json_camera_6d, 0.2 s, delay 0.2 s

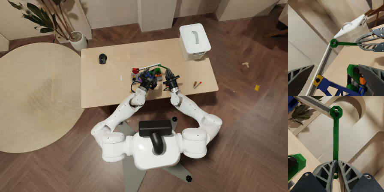R 185 -207 1253, -30 -94 15, 69 -32 -64, 9. L 59 -167 1191, 45 -76 47, 64 64 43, 85. Camera 1280, 0 -33 -94
{"right": {"position": [0.185, -0.207, 1.253], "rotation": [-0.655, 0.091, -0.750, 0.694, -0.322, -0.644], "gripper": 0.009}, "left": {"position": [0.059, -0.167, 1.191], "rotation": [0.625, -0.105, -0.773, 0.640, 0.636, 0.431], "gripper": 0.085}}

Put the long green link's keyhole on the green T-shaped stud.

{"right": {"position": [0.176, -0.202, 1.261], "rotation": [-0.564, 0.052, -0.824, 0.777, -0.304, -0.551], "gripper": 0.000}, "left": {"position": [0.059, -0.167, 1.190], "rotation": [0.625, -0.106, -0.773, 0.640, 0.636, 0.430], "gripper": 0.085}}
